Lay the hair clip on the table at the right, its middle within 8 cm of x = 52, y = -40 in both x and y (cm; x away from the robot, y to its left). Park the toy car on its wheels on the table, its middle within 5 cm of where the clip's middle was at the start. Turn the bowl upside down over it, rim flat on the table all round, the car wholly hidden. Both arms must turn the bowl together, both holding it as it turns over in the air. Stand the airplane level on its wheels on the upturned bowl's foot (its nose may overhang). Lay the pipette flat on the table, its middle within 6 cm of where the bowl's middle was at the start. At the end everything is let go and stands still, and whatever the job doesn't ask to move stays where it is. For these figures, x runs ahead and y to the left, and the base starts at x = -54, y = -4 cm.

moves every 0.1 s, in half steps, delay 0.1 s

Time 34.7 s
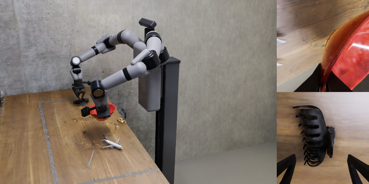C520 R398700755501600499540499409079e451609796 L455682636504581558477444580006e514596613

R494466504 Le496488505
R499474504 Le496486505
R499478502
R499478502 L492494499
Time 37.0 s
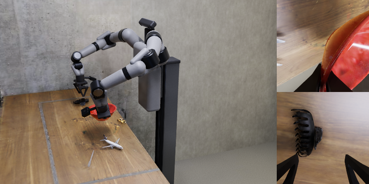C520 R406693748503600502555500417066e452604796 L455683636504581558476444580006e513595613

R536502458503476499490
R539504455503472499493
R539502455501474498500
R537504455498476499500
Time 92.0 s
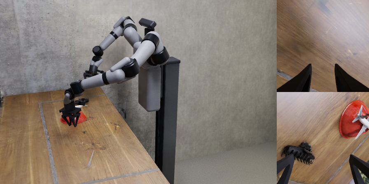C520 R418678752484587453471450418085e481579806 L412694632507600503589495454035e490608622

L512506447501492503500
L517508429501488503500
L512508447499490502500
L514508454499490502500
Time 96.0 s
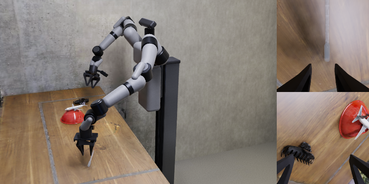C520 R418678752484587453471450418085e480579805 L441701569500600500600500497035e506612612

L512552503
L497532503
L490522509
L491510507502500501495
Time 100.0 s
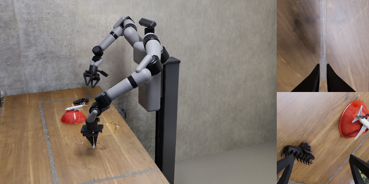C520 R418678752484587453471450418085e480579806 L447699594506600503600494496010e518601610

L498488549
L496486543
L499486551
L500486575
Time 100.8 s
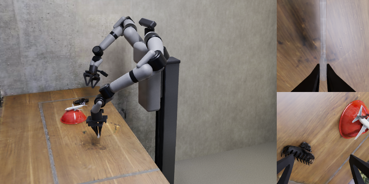C520 R418678752484587453471450418085e480579806 L450697617506600503600494496010e522596611

L499488551
L499488547499498504500
L501490558
L507492580e500504500
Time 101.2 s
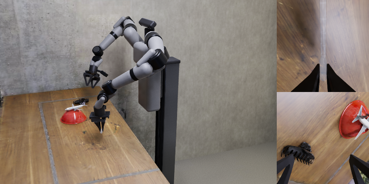C520 R418678752484587453471450418085e480579806 L452697626506600502600494498010e522595612

L498492555500502506500e501506498
L503496548500502506500
L511502554
L515500577500502504500
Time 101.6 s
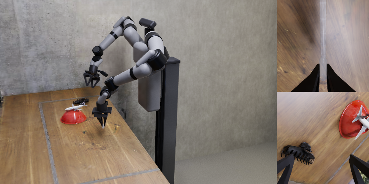C520 R418678752484587453471450418085e480579806 L455696640505600502600495498010e521596612

L502498555
L503502553498502506500
L508510557497500507500
L515516581500504506500
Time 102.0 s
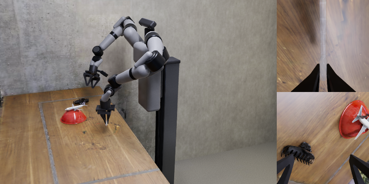C520 R418678752484587453471450418085e480579806 L458697651503600500600497499010e518598612

L506510556
L501530535
L499552525
L502544522
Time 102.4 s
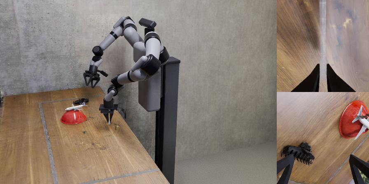C520 R418678752484587453471450418085e480579806 L459702659501600500600499498010e514602613

L501530513
L490524503
L490522498
L492516503
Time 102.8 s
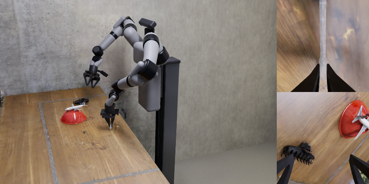C520 R418678752484587453471450418085e480579806 L461710661503600501600497498010e511608613

L490508503498500506518
L491502501499500504518
L492498503500500504512
L495498502
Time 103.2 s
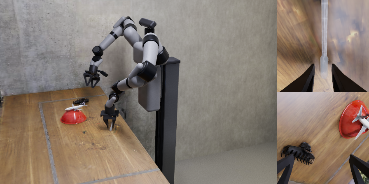C520 R418678752484587453471450418085e480579806 L460711661502600500600498499026e511610613

L495498502
L494498500
L496480500
L497464501
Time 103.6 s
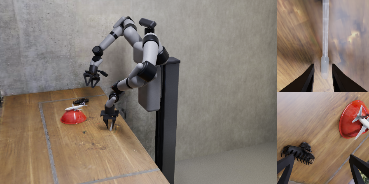C520 R418678752484587453471450418085e480579806 L460710661501600500600499499027e511608613

L498438499
L500422496
L496446494
L495478491
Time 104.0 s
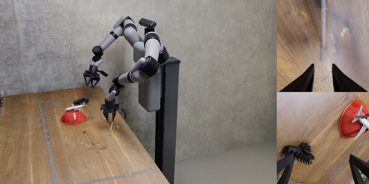C520 R418678752484587453471450418085e480579806 L459698662499600501600501497027e514603613

L501496496
L505498498
L505498498
L505498498
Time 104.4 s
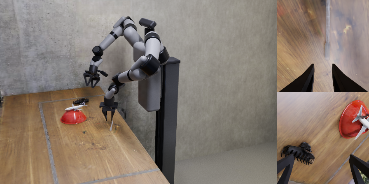C520 R418678752484587453471450418085e480579806 L458698661499600500600501498027e514602613

L503498497
hold
hold
hold
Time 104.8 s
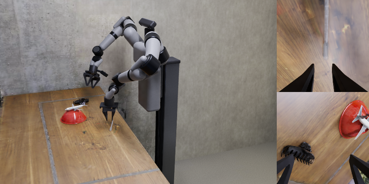C520 R418678752484587453471450418085e480579806 L459698661499600500600501498027e514602613

hold
hold
hold
hold
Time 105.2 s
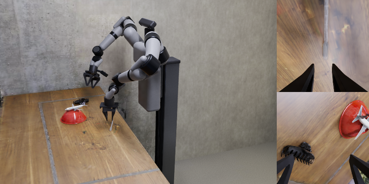C520 R418678752484587453471450418085e480579806 L459698661500600500600500498027e514602613

hold
hold
hold
hold
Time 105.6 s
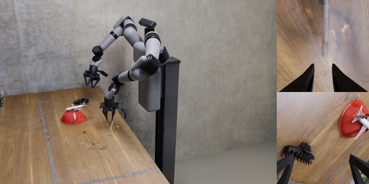C520 R418678752484587453471450418085e480579806 L459698661500600500600500498027e514602613

hold
hold
hold
hold
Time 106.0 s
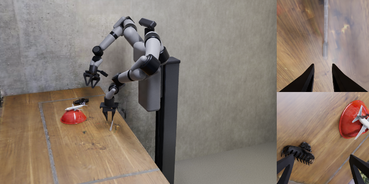C520 R418678752484587453471450418085e480579806 L459698661500600500600500498027e514602613

done
